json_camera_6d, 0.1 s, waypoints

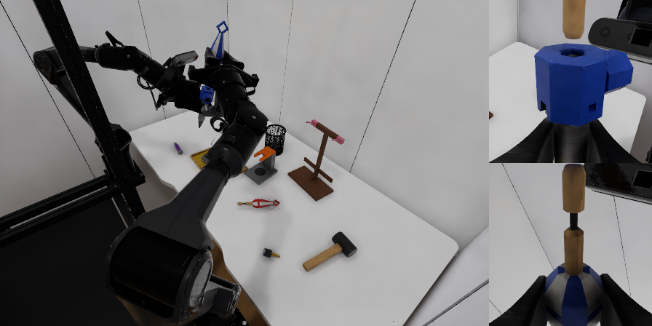R -61 -228 555, -30 -80 53, -89 3 -46, 29. L -100 -139 636, 82 57 -12, -44 48 -76, 18. Camera 696, 0 -75 -67
{"right": {"position": [-0.061, -0.228, 0.555], "rotation": [-0.345, 0.605, 0.718, -0.890, 0.034, -0.456], "gripper": 0.029}, "left": {"position": [-0.100, -0.139, 0.636], "rotation": [0.373, -0.673, -0.639, -0.443, 0.475, -0.760], "gripper": 0.018}}

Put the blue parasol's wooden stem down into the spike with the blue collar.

{"right": {"position": [-0.062, -0.225, 0.559], "rotation": [-0.344, 0.608, 0.716, -0.889, 0.036, -0.457], "gripper": 0.000}, "left": {"position": [-0.100, -0.139, 0.637], "rotation": [0.387, -0.673, -0.630, -0.434, 0.470, -0.769], "gripper": 0.000}}
